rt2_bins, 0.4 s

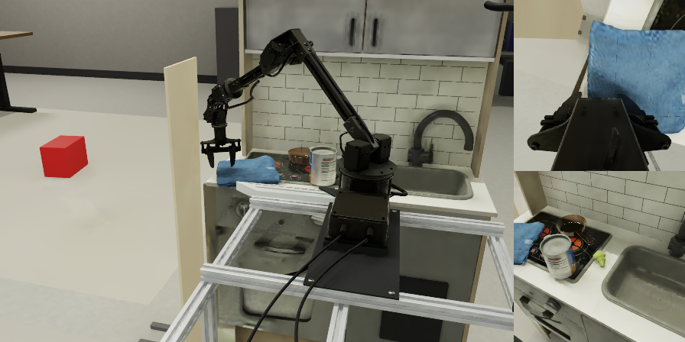R 360 -232 37, -4 -1 -100, -93 -36 4, 42. Camera -27 819 451, 25 -90 -37, -96 -27 0

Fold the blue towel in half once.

0 130 128 120 130 129 128 65
